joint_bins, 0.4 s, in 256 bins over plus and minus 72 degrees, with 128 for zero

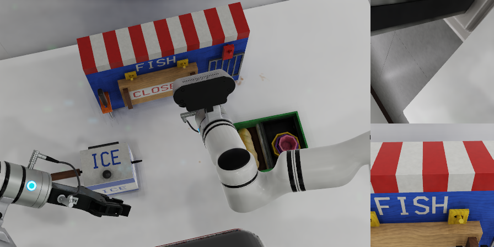R joints 62 113 29 75 4 -70 277, 485 -26 128, 76 3 -65, 5 -100 1, 23. L joints -34 -69 -57 -67 53 -85 217, 254 154 203, -21 -73 -65, 55 47 -70, 21. Camera 99 70 1032, 32 -6 -95, -19 -98 0

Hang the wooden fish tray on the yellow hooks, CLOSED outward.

127 126 128 136 128 123 128 105 128 128 128 128 128 128 128 90
